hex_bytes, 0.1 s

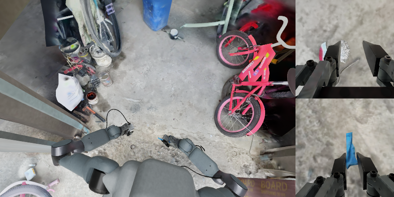R 125 1369 173, -48 85 24, 47 1 88, 17. L -139 1388 260, 36 90 22, 50 1 -87, 32. Camera 1454, 0 93 38, 100 0 0

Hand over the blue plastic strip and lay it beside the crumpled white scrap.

84880D8278377F8793FFF86A89980B7B284089FAC2
